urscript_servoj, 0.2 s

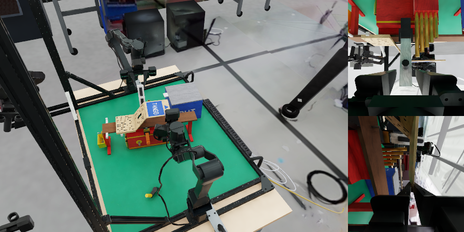R joints -2 82 27 55 12 -90, 52 -50 223, 24 97 1, 1 -1 100, 4. L joints 10 42 39 -22 22 10, -15 174 253, -22 -90 -38, 97 -24 0, 36. Camera -272 -810 1052, 29 64 -71, 91 -41 0
servoj([-0.0371, 1.4266, 0.4765, 0.9587, 0.2011, -1.5641]) # right
rq_move(242) # right
servoj([0.1829, 0.7303, 0.6838, -0.3791, 0.3790, 0.1690]) # left
rq_move(140) # left

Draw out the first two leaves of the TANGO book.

servoj([-0.1266, 1.5278, 0.4095, 1.1164, 0.1063, -1.5774]) # right
rq_move(255) # right
